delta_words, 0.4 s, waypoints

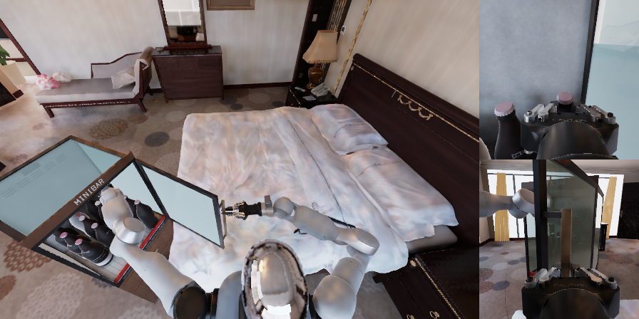R -72 841 456, -99 14 -1, -1 0 100, 17. L -860 958 689, -71 43 56, 62 2 78, 24. Camera 1261, 1 72 70, 100 -1 0

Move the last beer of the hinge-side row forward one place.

R right 3 up 1 away 5 cw 1 close 17 L left 4 up 13 away 2 tipaway 2 close 24
